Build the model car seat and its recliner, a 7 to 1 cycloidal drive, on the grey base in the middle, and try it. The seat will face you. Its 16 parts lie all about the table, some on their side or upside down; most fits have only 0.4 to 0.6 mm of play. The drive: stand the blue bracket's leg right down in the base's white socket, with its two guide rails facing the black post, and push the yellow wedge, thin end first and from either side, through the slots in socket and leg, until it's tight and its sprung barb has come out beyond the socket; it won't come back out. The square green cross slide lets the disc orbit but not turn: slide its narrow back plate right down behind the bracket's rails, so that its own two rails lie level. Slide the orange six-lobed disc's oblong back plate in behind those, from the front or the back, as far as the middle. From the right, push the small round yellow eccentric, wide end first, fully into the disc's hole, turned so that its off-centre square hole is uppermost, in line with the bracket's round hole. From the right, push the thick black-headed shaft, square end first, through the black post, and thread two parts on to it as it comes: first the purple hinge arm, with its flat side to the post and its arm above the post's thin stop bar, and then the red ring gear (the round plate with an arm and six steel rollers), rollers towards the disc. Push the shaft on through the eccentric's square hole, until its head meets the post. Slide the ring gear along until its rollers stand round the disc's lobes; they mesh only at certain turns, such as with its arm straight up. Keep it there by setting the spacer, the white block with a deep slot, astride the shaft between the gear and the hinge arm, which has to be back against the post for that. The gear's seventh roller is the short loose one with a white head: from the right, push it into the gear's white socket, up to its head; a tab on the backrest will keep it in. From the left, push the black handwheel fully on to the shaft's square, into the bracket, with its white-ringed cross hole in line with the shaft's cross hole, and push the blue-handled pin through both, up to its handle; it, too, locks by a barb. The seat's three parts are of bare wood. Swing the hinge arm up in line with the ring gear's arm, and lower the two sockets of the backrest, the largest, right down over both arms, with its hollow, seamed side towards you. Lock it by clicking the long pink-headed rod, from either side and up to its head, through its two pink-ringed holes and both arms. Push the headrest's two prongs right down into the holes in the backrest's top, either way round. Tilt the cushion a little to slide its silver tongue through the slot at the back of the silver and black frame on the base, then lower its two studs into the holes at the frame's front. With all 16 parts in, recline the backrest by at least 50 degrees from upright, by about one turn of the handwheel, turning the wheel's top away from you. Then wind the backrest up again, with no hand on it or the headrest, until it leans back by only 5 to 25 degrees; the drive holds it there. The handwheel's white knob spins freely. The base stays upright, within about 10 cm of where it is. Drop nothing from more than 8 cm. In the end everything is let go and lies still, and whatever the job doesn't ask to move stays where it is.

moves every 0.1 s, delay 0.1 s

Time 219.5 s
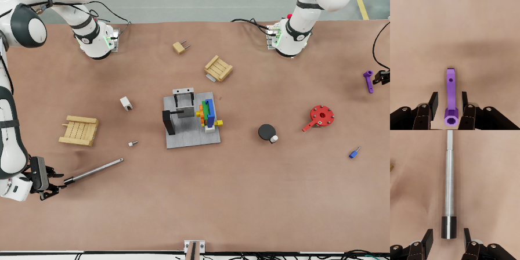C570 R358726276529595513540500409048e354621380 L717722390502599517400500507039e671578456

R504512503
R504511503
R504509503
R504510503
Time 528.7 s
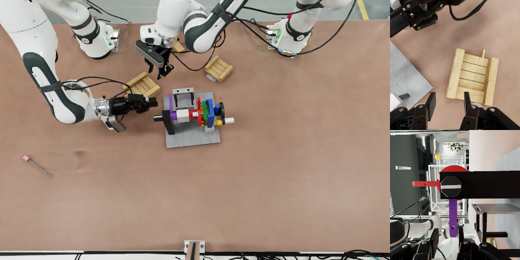C570 R459691352599500512500600500032e375588401 L450696387464591481423482561045e576587429

R507507498 L477540493491511492500
R507507499 L480536491492510492500
R507507499 L483532490492509493500
R506507500 L485527489493508494500
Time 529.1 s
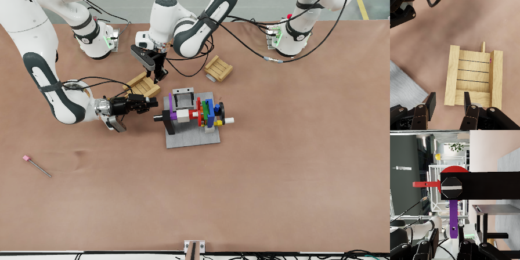C570 R459691352599500511500600500032e375588401 L445707388468592478428492569045e569594428

R505506500 L488522490494507495500
R503504499 L490519489495505496500
R501502499 L492516488496503496500
L493515487497502497500
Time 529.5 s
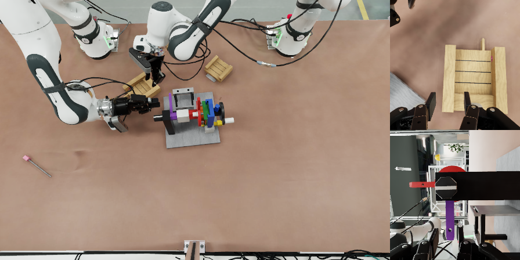C570 R461693352599500511500600500032e376589400 L443712388469592476432496573045e565599428

L493515488497502497500
L494515488497502497500
L494516488498502497500
L494513489498502498500
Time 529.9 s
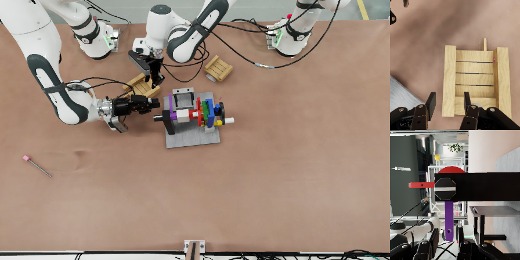C570 R461693352599501511499600500032e376589400 L442715387470592476432497573045e564601428

L495511490498502498500
L496508491498502498500
L496507491498502498500
L496506491498502498500
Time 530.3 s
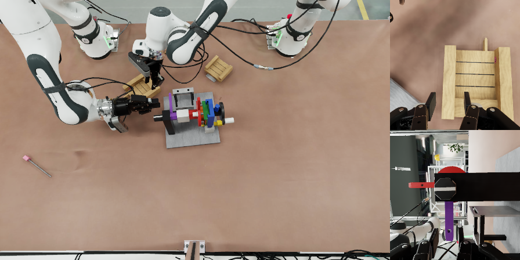C570 R461693352599501511499600500032e376589400 L441716387470592476432497573045e563603427

L497506492
L498505494
L499503496
hold
